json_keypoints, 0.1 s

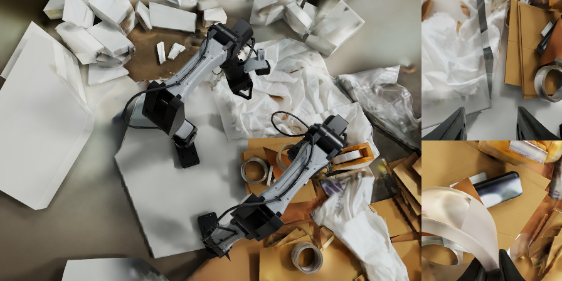R 331 -41 202, 4 -15 -99, 34 -93 16, 11. L 245 240 229, 34 -45 -82, -12 -89 44, 41. Camera 20 -84 1113, 7 22 -97, 95 -30 0
{"right": {"points": [326.1, -22.6, 320.0, 325.2, -26.5, 199.1, 336.0, -55.6, 204.0]}, "left": {"points": [203.7, 293.7, 327.4, 241.6, 212.4, 242.0, 248.6, 266.7, 215.1]}}

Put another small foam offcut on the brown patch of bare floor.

{"right": {"points": [327.1, -21.1, 325.9, 329.0, -27.7, 205.5, 337.4, -50.6, 209.4]}, "left": {"points": [199.2, 285.9, 335.0, 238.5, 204.0, 250.7, 248.2, 259.0, 224.4]}}
